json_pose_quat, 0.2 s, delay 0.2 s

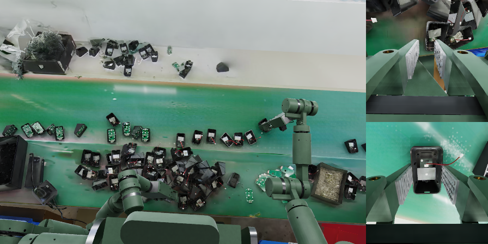R 634 -408 23, 27 21 -94, -59 81 0, 40. L 234 21 80, 2 -38 -92, -1 -92 38, 23. Camera 2 -18 1183, 47 1 -88, 6 -100 1
{"right": {"position": [0.634, -0.408, 0.023], "rotation": [0.165, -0.305, 0.936, 0.056], "gripper": 0.040}, "left": {"position": [0.234, 0.021, 0.080], "rotation": [0.195, 0.981, -0.004, 0.012], "gripper": 0.023}}

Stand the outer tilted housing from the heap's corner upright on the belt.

{"right": {"position": [0.630, -0.409, 0.044], "rotation": [0.165, -0.307, 0.936, 0.056], "gripper": 0.057}, "left": {"position": [0.231, -0.013, 0.048], "rotation": [0.138, 0.990, -0.021, -0.009], "gripper": 0.058}}
